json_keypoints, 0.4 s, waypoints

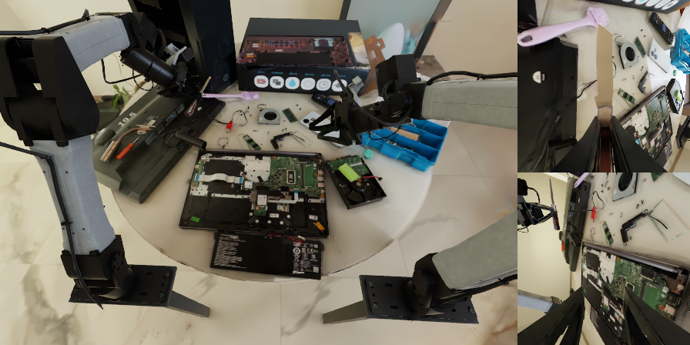R 343 -119 135, 22 81 -55, 10 -58 -81, 43. L 477 215 131, 20 -60 -78, -31 -79 53, 13. Camera -77 -2 556, 57 5 -82, 5 -100 -3
{"right": {"points": [317.4, -216.1, 201.5, 340.4, -101.2, 160.7, 346.6, -137.5, 110.1]}, "left": {"points": [452.8, 287.2, 224.5, 471.9, 202.4, 140.2, 482.1, 228.4, 122.7]}}

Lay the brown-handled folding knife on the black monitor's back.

{"right": {"points": [316.7, -216.5, 201.2, 339.6, -101.5, 160.3, 345.3, -138.6, 108.8]}, "left": {"points": [479.1, 363.6, 231.0, 501.0, 333.3, 116.5, 508.8, 351.6, 114.9]}}
